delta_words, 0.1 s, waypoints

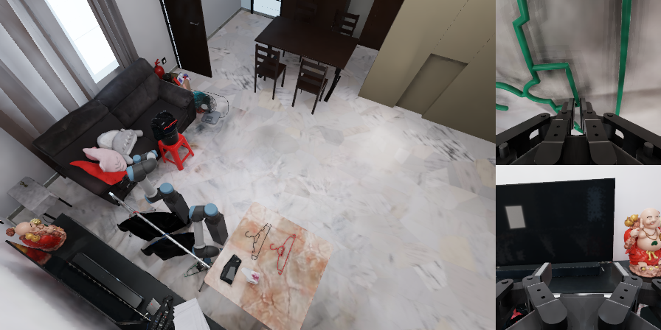R -1186 2132 1088, -48 6 -88, -88 5 48, 72. L -587 3082 498, -52 85 -9, 17 0 -99, 7. Camera 3115, 0 85 52, 100 0 0

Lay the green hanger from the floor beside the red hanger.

R right 0 tipaway 0 close 1 L right 5 up 8 away 7 tipaway 0 close 7
